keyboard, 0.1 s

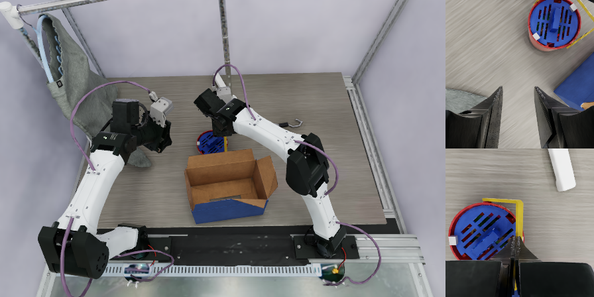R -8 821 555, 0 81 59, 100 -4 5, 0. L -197 739 475, 44 65 62, 82 0 -58, 36. Camera 950, -1 86 51, 100 2 0

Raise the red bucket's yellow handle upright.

-
